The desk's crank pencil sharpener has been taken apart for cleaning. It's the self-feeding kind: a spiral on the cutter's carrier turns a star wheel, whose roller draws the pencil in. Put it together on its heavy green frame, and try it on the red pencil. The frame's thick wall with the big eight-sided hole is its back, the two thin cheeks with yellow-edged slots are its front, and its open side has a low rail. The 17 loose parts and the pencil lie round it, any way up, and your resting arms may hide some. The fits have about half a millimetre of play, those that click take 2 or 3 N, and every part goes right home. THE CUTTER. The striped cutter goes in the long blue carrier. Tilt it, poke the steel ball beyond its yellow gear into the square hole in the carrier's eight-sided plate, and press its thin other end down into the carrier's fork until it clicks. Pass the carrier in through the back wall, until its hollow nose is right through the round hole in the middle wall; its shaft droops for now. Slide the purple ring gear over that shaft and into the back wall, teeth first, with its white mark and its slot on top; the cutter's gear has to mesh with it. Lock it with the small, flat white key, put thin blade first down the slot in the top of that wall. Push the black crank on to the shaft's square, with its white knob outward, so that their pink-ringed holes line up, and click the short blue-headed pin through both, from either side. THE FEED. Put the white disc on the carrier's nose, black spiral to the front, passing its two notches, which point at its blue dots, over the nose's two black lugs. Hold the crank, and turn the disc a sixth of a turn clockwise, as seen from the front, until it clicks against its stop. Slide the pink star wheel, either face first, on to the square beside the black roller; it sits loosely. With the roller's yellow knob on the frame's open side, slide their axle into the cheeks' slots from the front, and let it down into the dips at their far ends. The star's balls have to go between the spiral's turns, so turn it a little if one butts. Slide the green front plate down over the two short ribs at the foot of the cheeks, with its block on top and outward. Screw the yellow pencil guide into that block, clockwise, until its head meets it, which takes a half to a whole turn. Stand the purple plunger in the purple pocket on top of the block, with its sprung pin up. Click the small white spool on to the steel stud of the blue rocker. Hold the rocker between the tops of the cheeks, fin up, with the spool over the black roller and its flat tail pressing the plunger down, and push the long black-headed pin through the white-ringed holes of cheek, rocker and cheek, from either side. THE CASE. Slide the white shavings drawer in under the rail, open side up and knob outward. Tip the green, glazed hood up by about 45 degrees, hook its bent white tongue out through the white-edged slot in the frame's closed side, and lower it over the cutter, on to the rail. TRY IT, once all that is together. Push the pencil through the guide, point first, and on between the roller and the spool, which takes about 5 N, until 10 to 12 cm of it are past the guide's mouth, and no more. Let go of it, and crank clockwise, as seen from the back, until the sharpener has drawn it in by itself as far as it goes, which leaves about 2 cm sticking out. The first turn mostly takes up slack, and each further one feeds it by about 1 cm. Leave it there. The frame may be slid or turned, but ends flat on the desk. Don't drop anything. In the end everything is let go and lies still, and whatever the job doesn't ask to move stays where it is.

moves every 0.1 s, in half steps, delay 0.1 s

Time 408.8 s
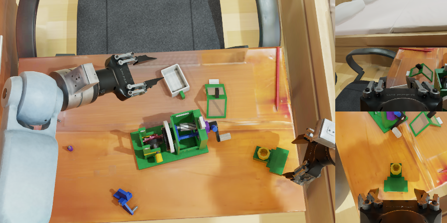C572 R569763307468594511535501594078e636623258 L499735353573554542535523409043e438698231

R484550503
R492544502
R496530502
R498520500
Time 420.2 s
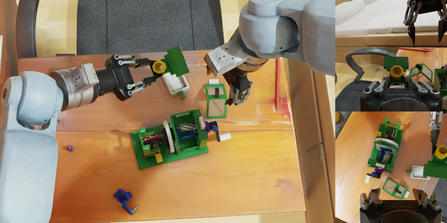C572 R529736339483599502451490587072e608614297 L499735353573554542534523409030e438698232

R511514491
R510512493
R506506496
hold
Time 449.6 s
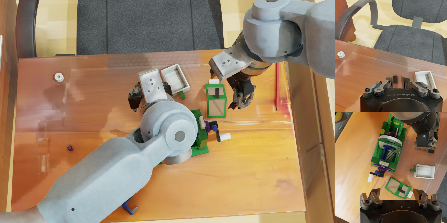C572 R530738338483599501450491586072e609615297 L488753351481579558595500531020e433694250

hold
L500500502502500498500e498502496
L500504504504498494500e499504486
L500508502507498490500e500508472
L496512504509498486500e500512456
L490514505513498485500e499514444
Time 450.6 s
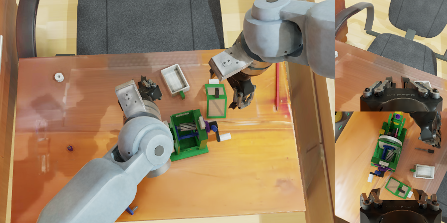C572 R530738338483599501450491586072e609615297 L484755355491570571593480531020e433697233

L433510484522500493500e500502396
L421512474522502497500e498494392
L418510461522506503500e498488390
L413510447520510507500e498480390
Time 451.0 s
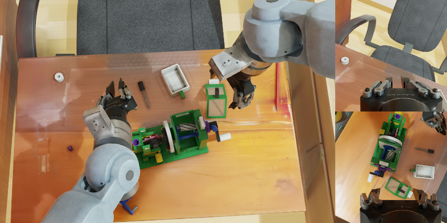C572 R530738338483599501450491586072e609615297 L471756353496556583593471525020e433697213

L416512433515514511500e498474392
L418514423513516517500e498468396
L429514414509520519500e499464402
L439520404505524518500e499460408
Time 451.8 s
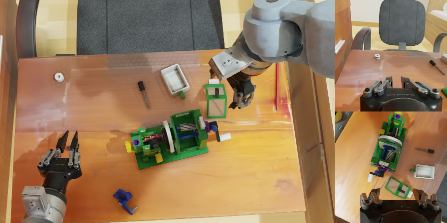C572 R530738338483599501450491586072e609615297 L447761322512546588599492491020e433684177

L478520425493518512500e498468458
L483516443493514510500e498476470
L492508465498508506500e499486482
L495502486e500494492
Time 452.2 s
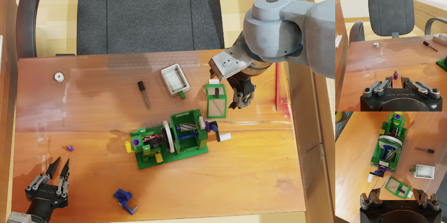C572 R530738338483599501450491586072e609615297 L443764309518550585598499480020e433679169

L500502494
hold
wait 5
L500500500500500500507
L500500500500500500507
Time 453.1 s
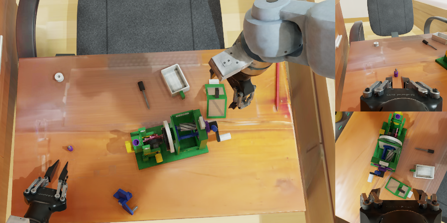C572 R530738338483599501450491586072e609615297 L443765308518550585598500479021e433678168

L500500500500500500505
hold
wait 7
L507512518500506500500e489514521
L517534555500518500500e470538562
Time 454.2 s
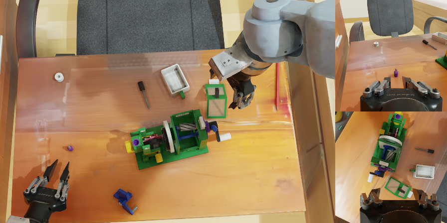C572 R530738338483599501450491586072e609615297 L443765308519550584598500478026e432679170

L514536571500522500500e464544578
L501518546500512502500e479526549
L497508512
L502504498
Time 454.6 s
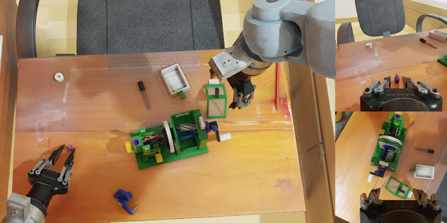C572 R530738338483599501450491586072e609615297 L445770318527550582595500469026e428684179

hold
hold
hold
hold
hold
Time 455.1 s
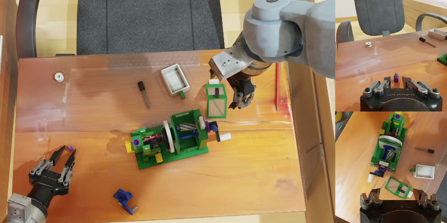C572 R530738338483599501450491586072e609615297 L445770317527551582595500468026e428684179

hold
L498498502500500500473
L500498502500500500473
L500498502500498500483
L500500500500498500491
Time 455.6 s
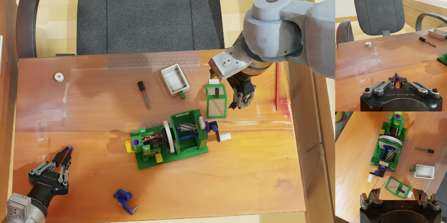C572 R530738338483599501450491586072e609615297 L445770317527551582595500468010e428684179

L502500500500500498491
L500500500500500498491
L500484500
L498464500
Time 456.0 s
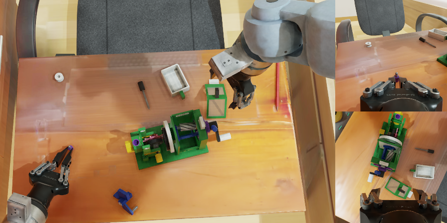C572 R530738338483599501450491586072e609615297 L445770317527551582595499468010e428684179

L498454500
L496452500
L498470500e478486491
L498488502e482492497
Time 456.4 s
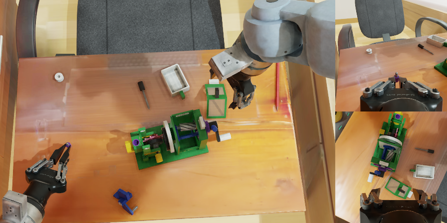C572 R530738338483599501450491586072e609615297 L446763317528551582595499469010e427682176

hold
hold
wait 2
L520466497500504500491
L538432498500506500491
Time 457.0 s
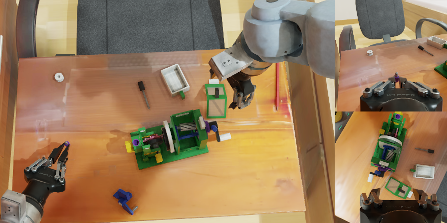C572 R530738338483599501450491586072e609615297 L446761317528551582595499468010e425681175

L558416499504510500491
L566420500504510500491
L572448498502512498490
L574466498502512498490
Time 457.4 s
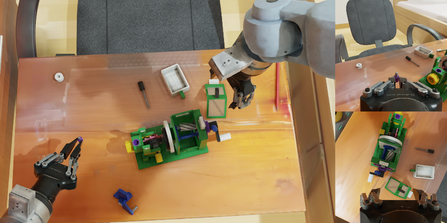C572 R530738338483599501450491586072e609615297 L457747317533550580593500463010e424678172

L562484497500510498490
L564492500502510498490e495506512
L566500500502510500490e495510516
L562504497500510500490
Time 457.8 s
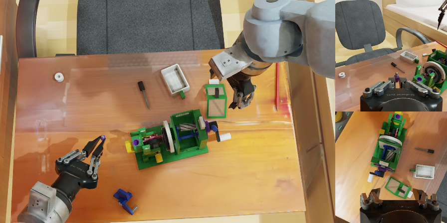C572 R530738338483599501450491586072e609615297 L468744317538549578590499457010e424679173

L536502500
L528506502500504498490
L528510500
L530510500500504500490
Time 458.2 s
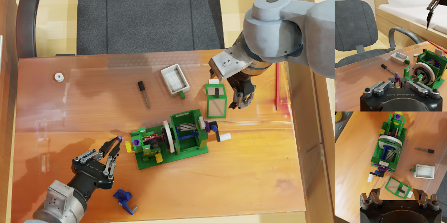C572 R530738338483599501450491586072e609615297 L478745316542549576588499452010e424681175

L524508499e493504512
L518506501502504500490e489504511
L516506499
L514506499
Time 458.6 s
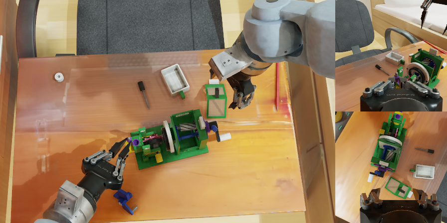C572 R530738338483599501450491586072e609615297 L482747316544549575587499450010e424682177

L516504499500502500490
L516504501
L510502503
L504502502e492502508
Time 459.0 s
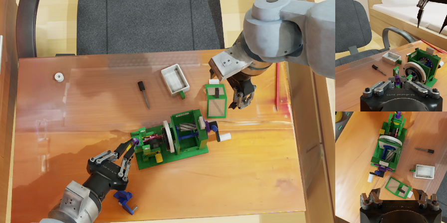C572 R530738338483599501450491586072e609615297 L485748316545549575586499449010e424682178

Le490500507
hold
hold
hold
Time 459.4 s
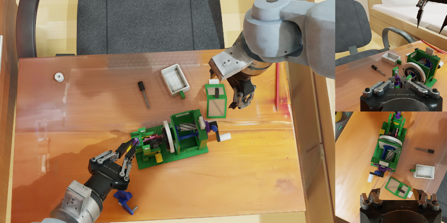C572 R530738338483599501450491586072e609615297 L485748316545549575586499449010e424682178

hold
L500502500
L500504500
L500506500500502500490
L500506500
L502504500
hold
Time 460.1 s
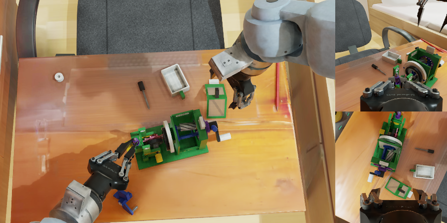C572 R530738338483599501450491586072e609615297 L485749316545549575586499448010e423683179

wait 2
L502502498
hold
L500504498
L500504498
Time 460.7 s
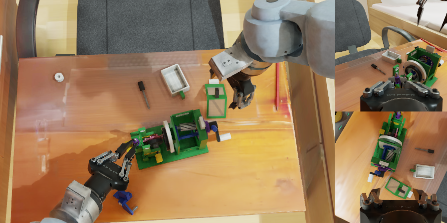C572 R530738338483599501450491586072e609615297 L485749316545549575586499448010e423683179

L500506498
L502506500
L502506500
L500506500
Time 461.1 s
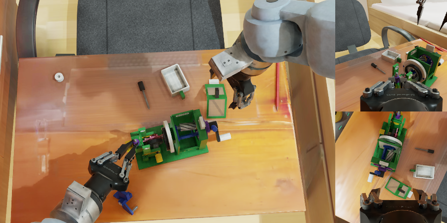C572 R530738338483599501450491586072e609615297 L485750316546549574585499448010e423683179

L500506500
L500506500
L502504500
hold
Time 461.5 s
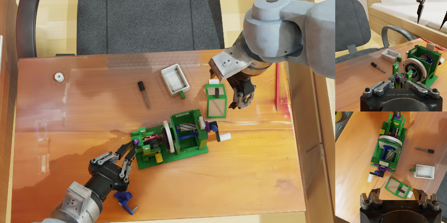C572 R530738338483599501450491586072e609615297 L485751316546549574585499448010e423683179

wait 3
L500502500500500500514
hold
hold
L500500500500500500494
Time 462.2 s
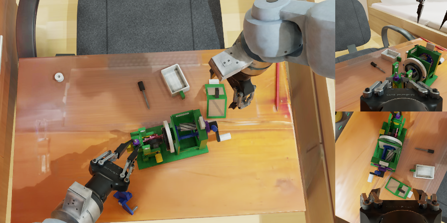C572 R530738338483599501450491586072e609615297 L485752316546549574585499448021e424683180

L500500500500500500491
L500500500500500500493
hold
hold
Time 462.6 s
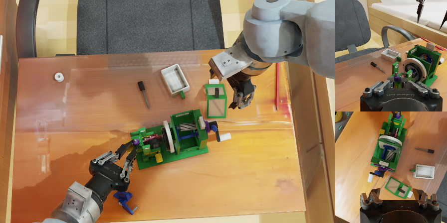C572 R530738338483599501450491586072e609615297 L485752316546549574585499448014e424683179

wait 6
L493490488e507492482
L476474463e519472449
L468470454e519466441
L479482473e510478464
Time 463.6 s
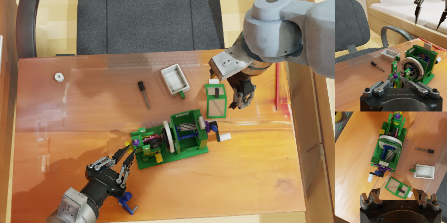C572 R530738338483599501450491586072e609615297 L484750313546549574585499447014e425681176

L492492494
L498496502
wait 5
L498500506500498500500e500502502
L491498522502492498500e501508510
L479496547502484494500e501516520
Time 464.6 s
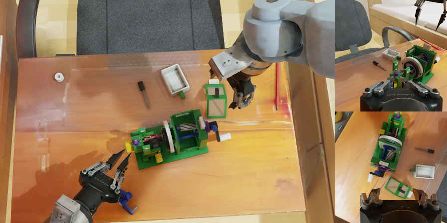C572 R530738338483599501450491586072e609615297 L481747310546549575586499448014e427679171

L468498566502476492500e502526534
L455498584503468490500e501532546
L447502595501464488500e503536556
L438508603497460488500e504540568
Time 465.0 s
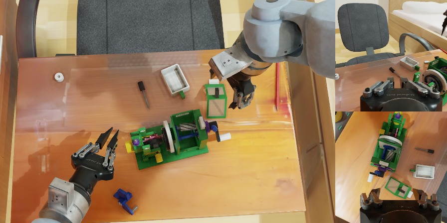C572 R530738338483599501450491586072e609615297 L473746324532544584594494467014e427684179

L430512604495456486500e504540578
L428518602493454486500e503538584
L427528596489452485500e503536592
L429534588485452485500e502532600
